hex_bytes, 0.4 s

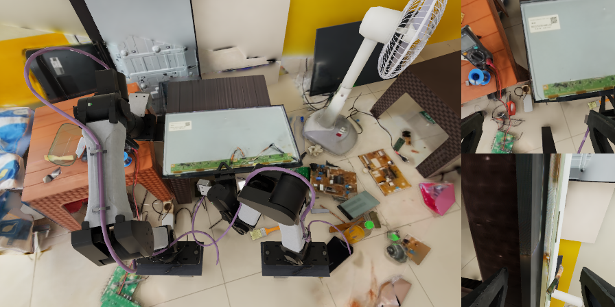R -44 799 417, -13 29 95, -7 -96 28, 62. L -257 568 426, 0 89 46, 100 2 -4, 90. Camera 828, -2 85 52, 100 3 0

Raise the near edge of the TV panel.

8098018A47F8813812681800800800800800800000
